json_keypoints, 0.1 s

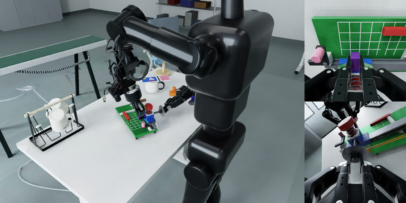R 264 -22 69, 25 91 -33, 78 -39 -49, 20. L 322 97 76, -10 -24 -97, 90 -44 1, 16. Camera -257 801 704, 50 -69 -52, -81 -59 0
{"right": {"points": [234.8, -131.5, 108.3, 248.5, -14.3, 78.5, 279.9, -29.9, 58.8]}, "left": {"points": [334.4, 126.2, 192.3, 338.3, 89.5, 76.7, 305.9, 105.4, 76.2]}}

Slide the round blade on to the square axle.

{"right": {"points": [237.8, -126.9, 108.8, 252.5, -10.4, 77.9, 282.1, -25.1, 59.5]}, "left": {"points": [334.4, 126.1, 192.3, 331.1, 93.1, 76.6, 313.1, 102.0, 76.3]}}
